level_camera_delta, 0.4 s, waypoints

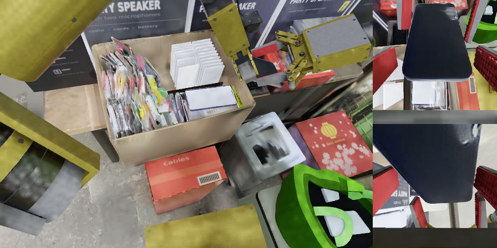R 199 385 336, -85 53 -2, -2 -7 -100, 79. L 163 362 327, 53 84 12, 23 0 -97, 81. Camera 749, 10 90 43, 99 -11 0

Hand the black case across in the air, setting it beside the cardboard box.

R498496499500500500492 L500500500500500500501
